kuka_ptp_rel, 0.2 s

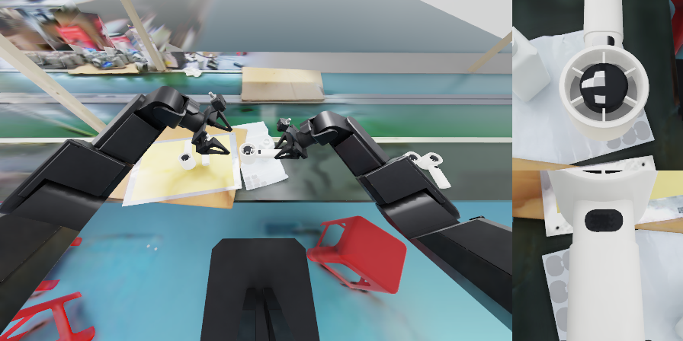R joints -34 24 34 -84 -56 60 67, 520 -54 169, 0 70 -71, 100 0 0, 32. L joints 40 -36 -39 89 71 -57 -69, 522 110 234, 0 -71 -71, -100 -1 0, 92. Torso joints 57. Base. Camera 217 25 571, 50 -1 -87, -1 -100 1

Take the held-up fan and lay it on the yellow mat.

R: GRIP(0.0)
L: PTP_REL {A1 0.00, A2 0.93, A3 0.00, A4 -0.29, A5 -2.05, A6 0.00, A7 0.58}
L: GRIP(92.1)
